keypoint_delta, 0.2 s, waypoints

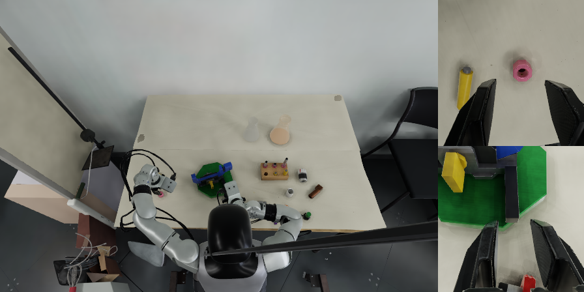R 17 999 384, -25 64 72, 94 -1 34, 27. L -285 982 395, 1 100 -3, -33 -3 -94, 42. Camera 1053, -2 85 53, 100 3 0

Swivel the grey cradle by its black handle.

R500500499494500498502500501 L490508499501499492500501502
